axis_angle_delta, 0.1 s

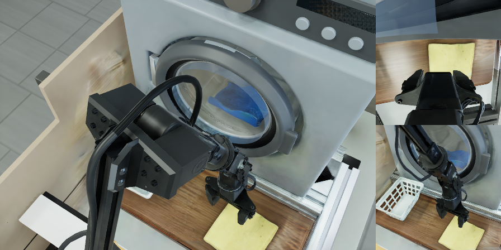R 247 -76 65, -1 -11 -99, -14 -98 11, 50. Camera -6 -139 715, 47 28 -84, 51 -86 0

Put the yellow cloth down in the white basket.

position: -0.1 0.1 -0.6; rotation: -0.15 0.73 0.67 0.7; gripper: 5.2
